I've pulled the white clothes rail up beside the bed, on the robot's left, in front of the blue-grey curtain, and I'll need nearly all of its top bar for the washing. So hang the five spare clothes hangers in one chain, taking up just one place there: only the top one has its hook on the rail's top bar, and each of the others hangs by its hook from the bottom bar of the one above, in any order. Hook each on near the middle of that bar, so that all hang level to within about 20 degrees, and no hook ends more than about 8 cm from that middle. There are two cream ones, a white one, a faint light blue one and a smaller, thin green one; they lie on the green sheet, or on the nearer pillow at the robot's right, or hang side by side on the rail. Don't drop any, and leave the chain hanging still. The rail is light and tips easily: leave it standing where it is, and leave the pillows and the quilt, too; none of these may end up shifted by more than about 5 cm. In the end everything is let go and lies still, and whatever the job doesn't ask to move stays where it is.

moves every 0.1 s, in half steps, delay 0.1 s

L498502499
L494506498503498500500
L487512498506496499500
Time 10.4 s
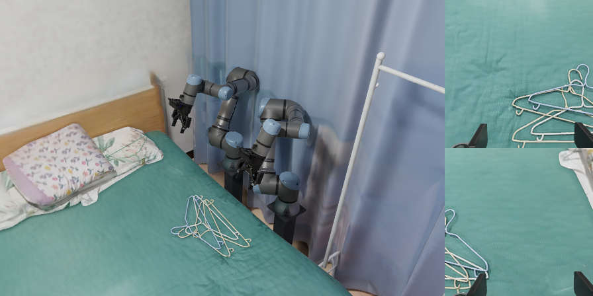C536 R441797709465590473439501579088 L529794588459588474443498582088

L475522497511492498500
L464530495514490498500
L451540496520486497500
L438550496522484497500
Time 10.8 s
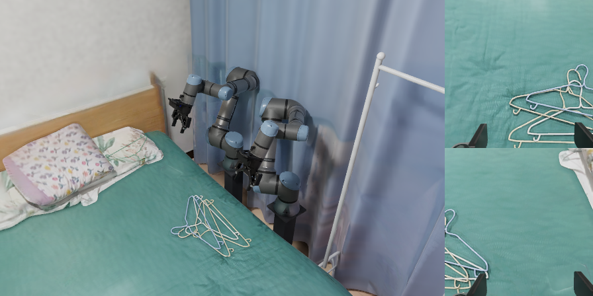C536 R441797709465590473439501579088 L527796588461589477441495580088

L426560500524480495500
L412570505525478493500
L399582512526474492500
L387592521526472489500
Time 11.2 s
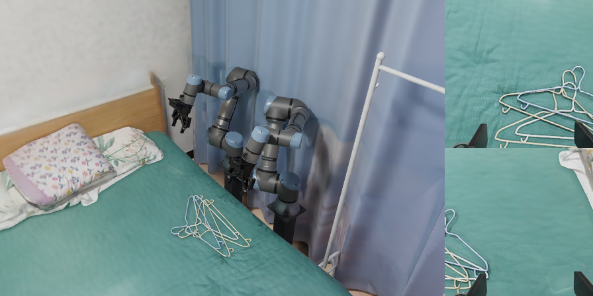C536 R441797709465590473439501579088 L518803588464592483434488575088

L376604533525470486500
L369614545525468483500
L362622559523466482500
L357630576519464481500
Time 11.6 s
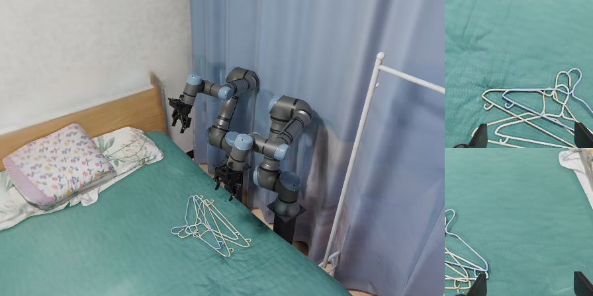C536 R441797709465590473439501579088 L504815591470595489425484564088

L353636591514464481500
L354642606511462481500
L358646621507462480500
L366650634504462481500
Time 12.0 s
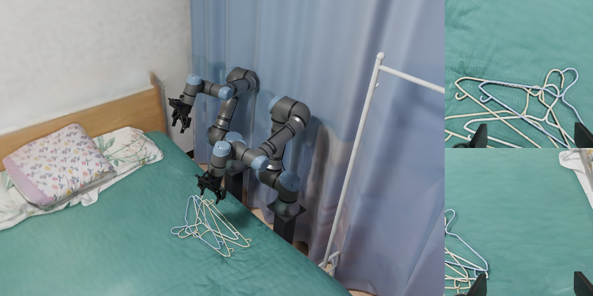C536 R441797709465590473439501579088 L487831601480598492415486551088

L374650646500464483500
L386650657497464483500
L399648664495466486500
L412644666491468488500
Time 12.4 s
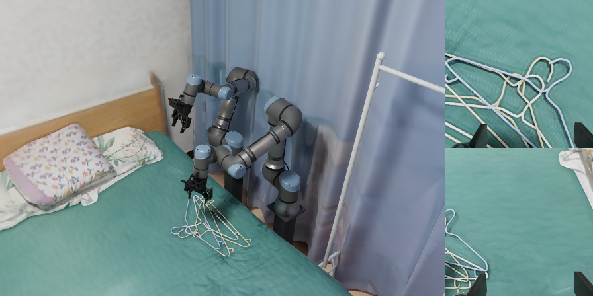C536 R441797709465590473439501579088 L471849618489599491407493537088

L426638664490470490500
L439630659488472493500
L453620651488474496500
L464610640490478497500
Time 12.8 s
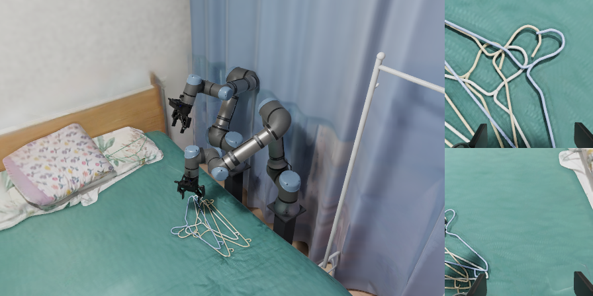C536 R441797709465590473439501579088 L462866637495599486403498525088

L473596624488480499500
L481582606491484498500
L488564583493488500500
L492546561494490501500
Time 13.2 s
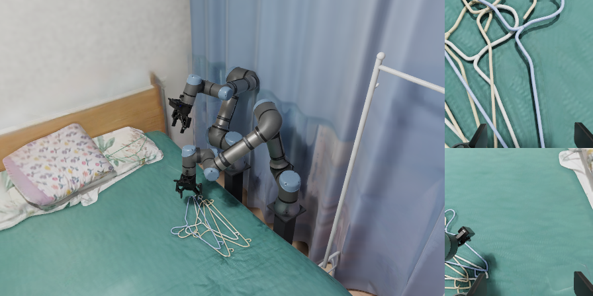C536 R441797709465590473439501579088 L458878652497598481401500516088

L496530539497494500500
L498516523
L499510512
L498504506
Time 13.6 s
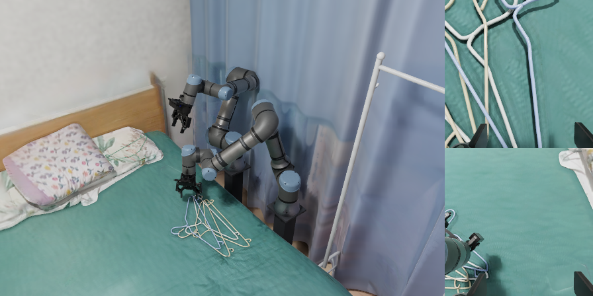C536 R441797709465590473439501579088 L458882658497598480401500513088

hold
hold
hold
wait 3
L501506498500500500460
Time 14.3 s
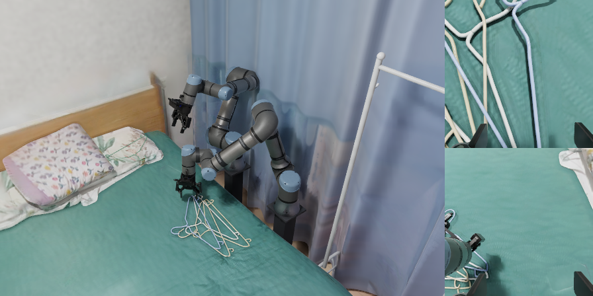C536 R441797709465590473439501579088 L457882659498598480401500513088

L502512497500500500460
L501520496500500500460
L502524494
L502528494500500500460
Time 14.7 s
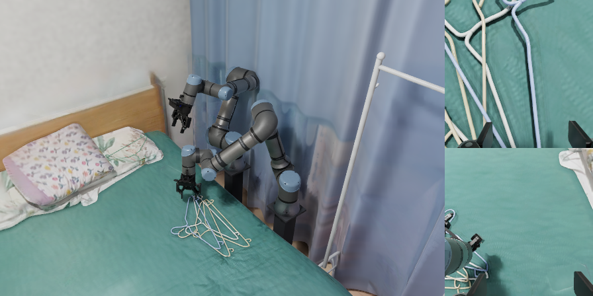C536 R441797709465590473439501579088 L457883659497598480401500513070

L500528493500500500468
L500528493500500500482
L500528493500500500482
L500532493500500500488
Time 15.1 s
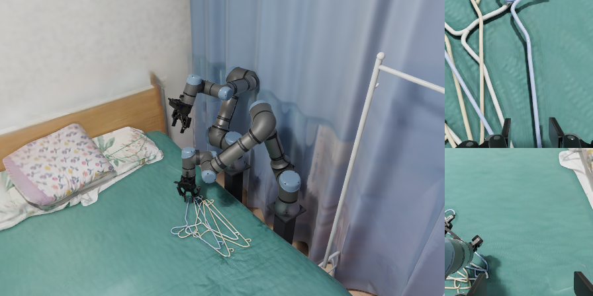C536 R441797709465590473439501579088 L457887658497598480401500513038

L500538493
L502538494
L502538494
L502532494
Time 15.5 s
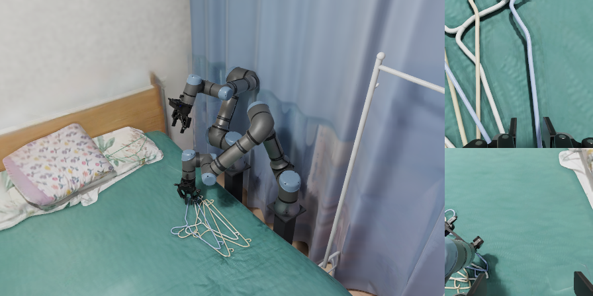C536 R441797709465590473439501579088 L457891657497598480401500513030

L501526496
L501520496
L502516497
L502510497500500500470
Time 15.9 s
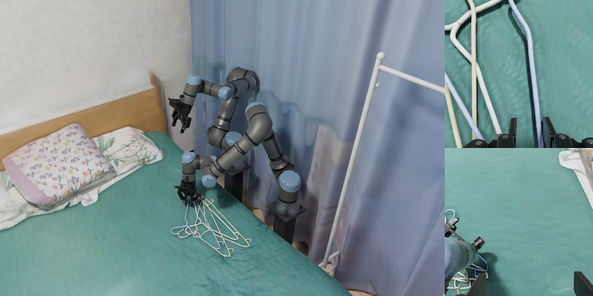C536 R441797709465590473439501579088 L457894657497598480401500513030

L502506497500500500470
L502504497500500500470
L502502497
L501502498500500500480
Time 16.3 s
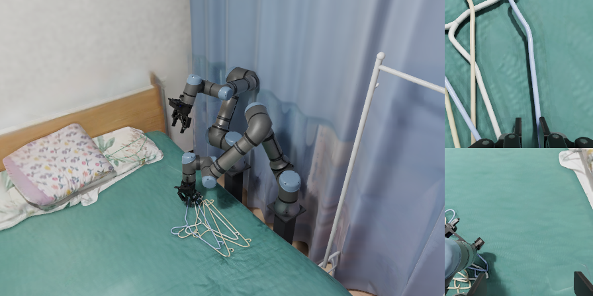C536 R441797709465590473439501579088 L457895657497598480401500514013

L501502498500500500495
L501502498500500500495
L501502498500500500495
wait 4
L499488502
L499474502
L499464502
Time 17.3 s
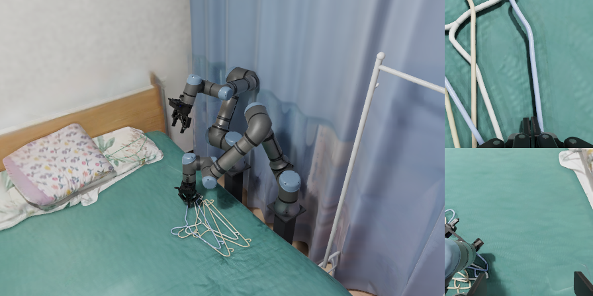C536 R441797709465590473439501579088 L457895657497598480401500514005

L499452502
L499448502
L499446502
L497450500
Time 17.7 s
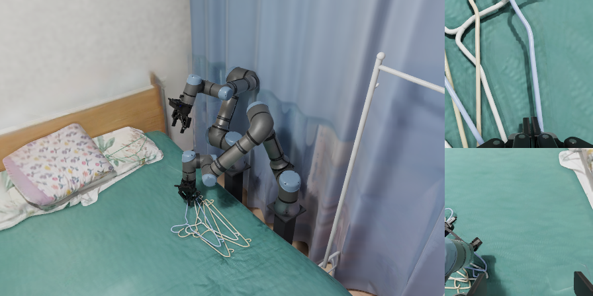C536 R441797709465590473439501579088 L458890657497598480401500514005

L497448500
L497448500
L497448500
L497446500
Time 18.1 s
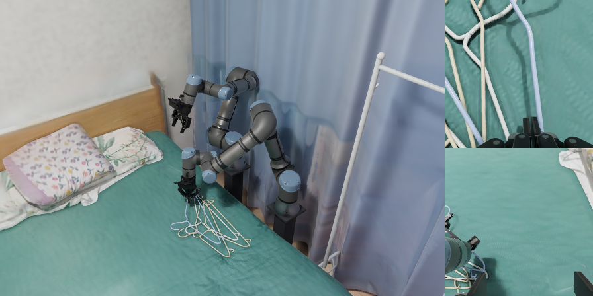C536 R441797709465590473439501579088 L458885657497598480401500514005

L497446500
L497444500
L497448500
L499448502
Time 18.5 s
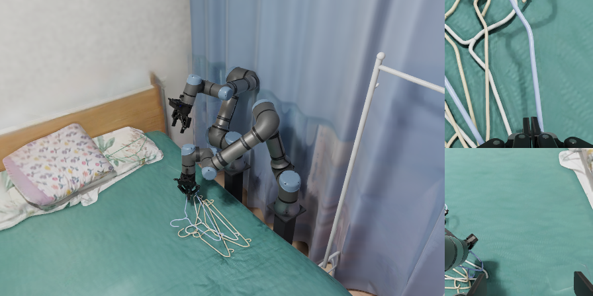C536 R441797709465590473439501579088 L458879657497598480401500514005

L499448502
L499448502
L499446502
L497446500
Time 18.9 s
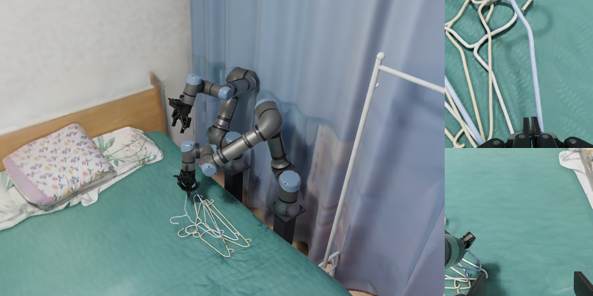C536 R441797709465590473439501579088 L458873657497598480401500514005

L497446500
L497450500
L499460502
L499472502
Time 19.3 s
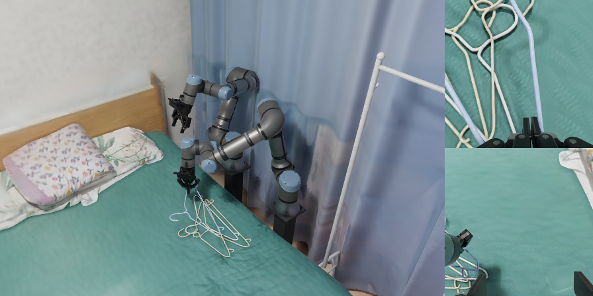C536 R441797709465590473439501579088 L457868657497598480401500514005

L499482502
L499488502
L497492500
L497494500
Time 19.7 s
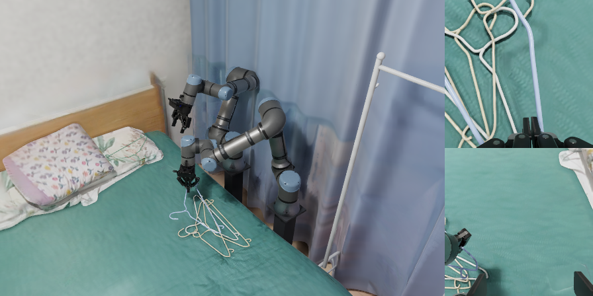C536 R441797709465590473439501579088 L458865657497598480401500514005

L499496502
hold
hold
hold
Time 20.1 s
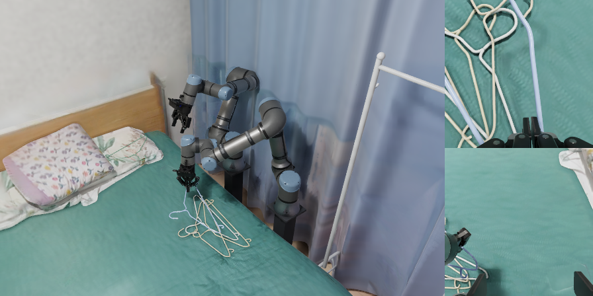C536 R441797709465590473439501579088 L457865657497598480401500514005

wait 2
L502494484497498500495
L510468443489494502495
L526430380476488502495
L554380306462480501495
L550394328467484501495
L583354280456476499495
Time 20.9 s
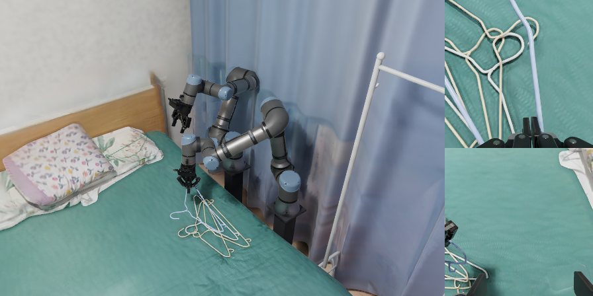C536 R441797709465590473439501579088 L460857645497596471400500509005

L568388334466482499495
L608344287455474497495
L590378335465480497495
L639330292453470493495
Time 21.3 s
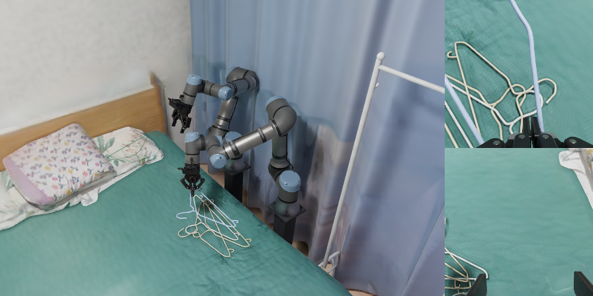C536 R441797709465590473439501579088 L468842622500590456400500501005

L615366341462476494495
L670320307451468489495
L637360355462474491495
L694316335451466486495
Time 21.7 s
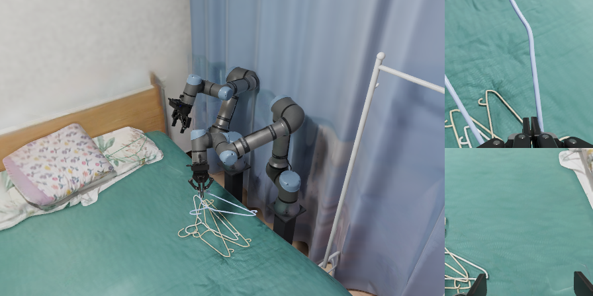C536 R441797709465590473439501579088 L483823600508580441401502490005

L655358378462472487495
L706318369453464483495
L662360406466472485495
L705330405459464482495
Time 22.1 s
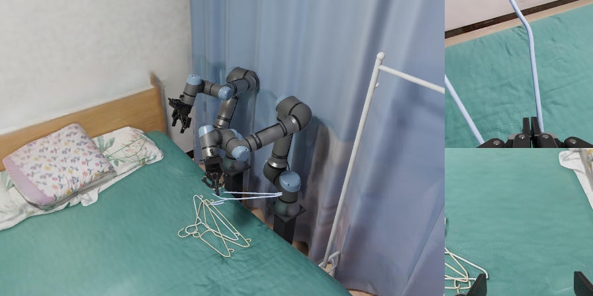C536 R441797709465590473439501579088 L504803583520568429403504476005

L659372433469472485495
L690348439464466481495
L702342453464464478495
L664374467471472481495
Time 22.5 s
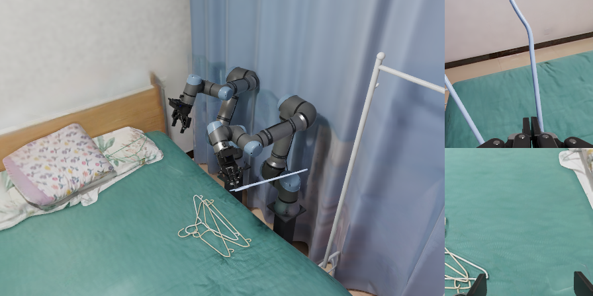C536 R441797709465590473439501579088 L525785573534555424407506463005

L654382480475472484495
L620412489481478486495
L584440495487484490495
L552464496492490494495
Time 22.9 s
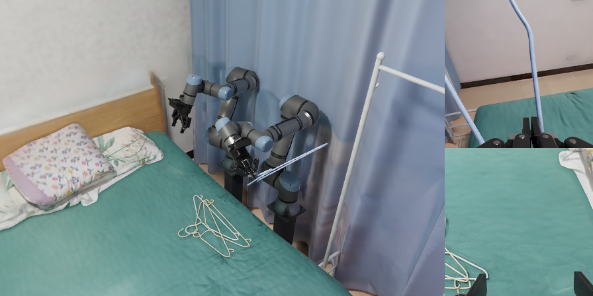C536 R441797709465590473439501579088 L544771570546543423413507452005

L528482499495494496495
L516492499
L508496499
L506498499
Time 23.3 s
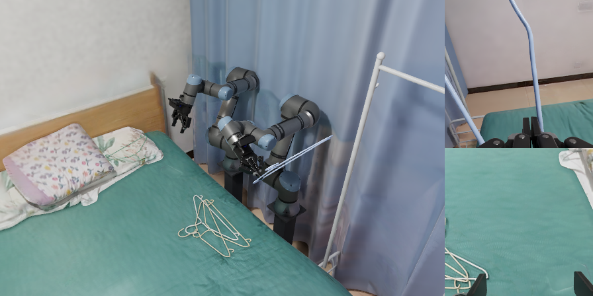C536 R441797709465590473439501579088 L549767570549540423414507449005

L503500500
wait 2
L499494492499500502495
L501472468497494508495
L507440433488488516495
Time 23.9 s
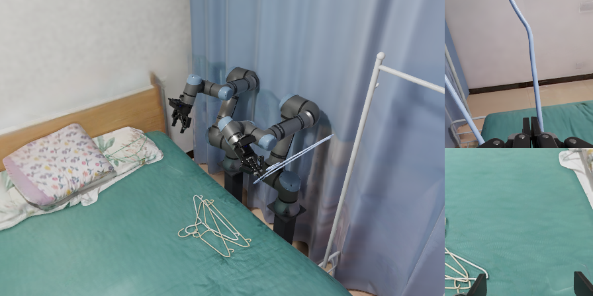C536 R441797709465590473439501579088 L549767570550540423415507448005

L517400390480478527495
L535358345469470535495
L561322304459462542495
L556352337465470534495
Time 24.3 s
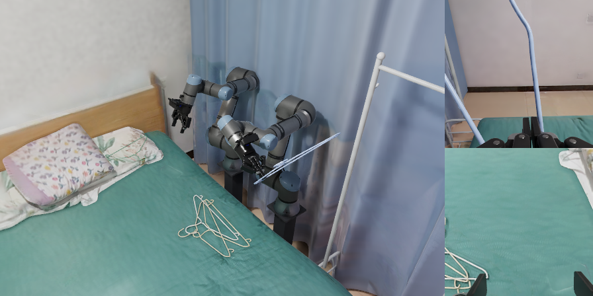C536 R441797709465590473439501579088 L551757558552539424419496442005

L587330315457466535495
L626308300448462536495
L610344338457468528495
L652318321446464530495
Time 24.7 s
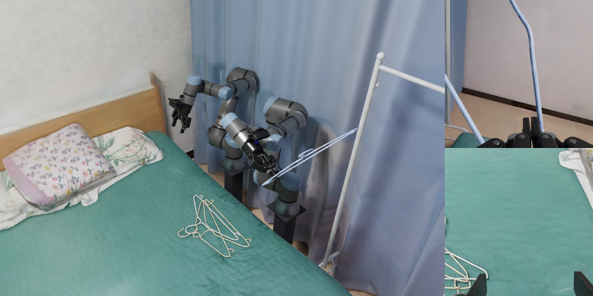C536 R441797709465590473439501579088 L561736536558535426431473433005

L620366372459472519495
L665340358449468519495
L631380398460476513495
L681350387448468514495
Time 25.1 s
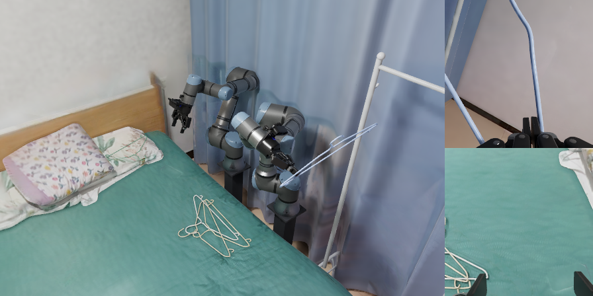C536 R441797709465590473439501579088 L578717517565526429444453432005

L725332391438464509495
L690360414450470508495
L724350427443466503495
L666392454459474502495
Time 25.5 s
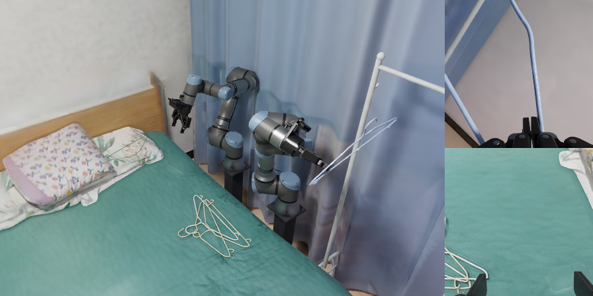C536 R441797709465590473439501579088 L600699505573514433455436437005

L691384464452472497495
L703384481452470494495
L711386494450468490495
L695398505454470491495
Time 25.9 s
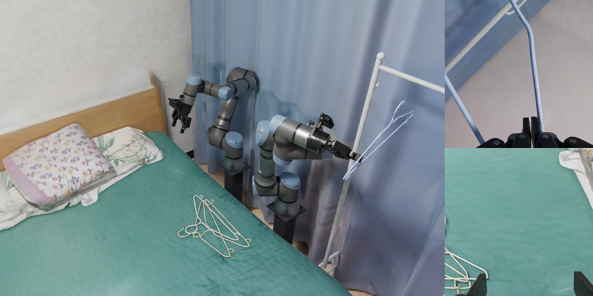C536 R441797709465590473439501579088 L624685500581502441462425446005

L652422510464476491495
L600448509476484492495
L558470506486492495495
L529484504492496497495
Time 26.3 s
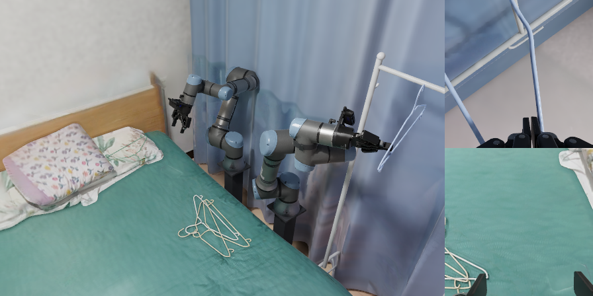C536 R441797709465590473439501579088 L643675501587490451465418454005

L513492500
L506496499
hold
hold
